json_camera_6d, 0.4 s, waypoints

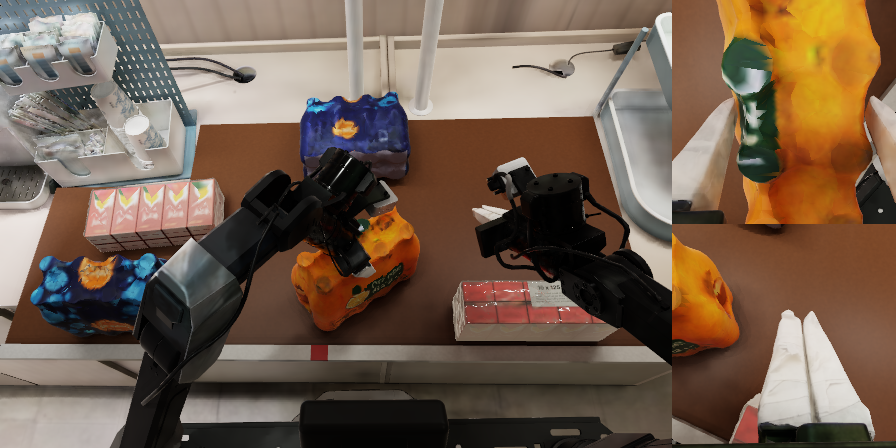R 225 -19 763, -26 -31 91, 92 -36 14, 0. L 29 40 795, 35 27 90, 52 74 -43, 83. Camera 908, -6 -47 -88
{"right": {"position": [0.225, -0.019, 0.763], "rotation": [-0.288, -0.879, -0.379, 0.921, -0.363, 0.143], "gripper": 0.000}, "left": {"position": [0.029, 0.040, 0.795], "rotation": [0.781, -0.613, -0.119, 0.516, 0.741, -0.429], "gripper": 0.083}}

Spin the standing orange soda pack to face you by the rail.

{"right": {"position": [0.225, -0.018, 0.764], "rotation": [-0.288, -0.879, -0.380, 0.921, -0.363, 0.144], "gripper": 0.000}, "left": {"position": [0.072, 0.077, 0.773], "rotation": [0.891, -0.234, -0.389, 0.019, 0.876, -0.481], "gripper": 0.045}}
